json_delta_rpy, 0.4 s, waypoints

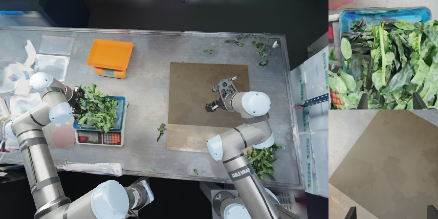R 549 -199 336, 32 19 -93, 50 -86 0, 87. L 546 495 286, 0 0 -100, 100 -9 0, 60. Camera 298 6 1137, 25 6 -97, 1 -100 -5

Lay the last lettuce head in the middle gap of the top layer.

{"left": {"position": {"x": 0.2, "y": -0.9, "z": 22.8}, "rotation": {"roll": 0.0, "pitch": 0.1, "yaw": 0.0}, "grip": 1.00}}
